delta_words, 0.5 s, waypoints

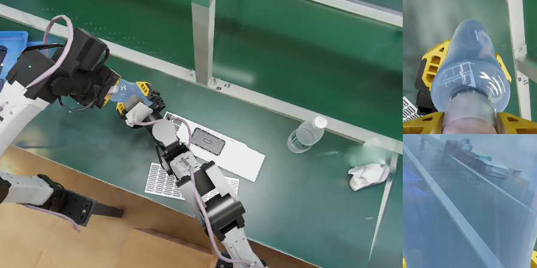R -197 889 366, -62 -5 78, 75 -34 57, 62. L -224 774 332, 22 93 29, 54 -36 76, 31. Camera 1031, 0 96 27, 100 0 0

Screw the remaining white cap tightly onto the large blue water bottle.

R up 4 tipleft 1 close 10 L right 1 down 4 tipaway 8 cw 37 tipleft 12 close 10
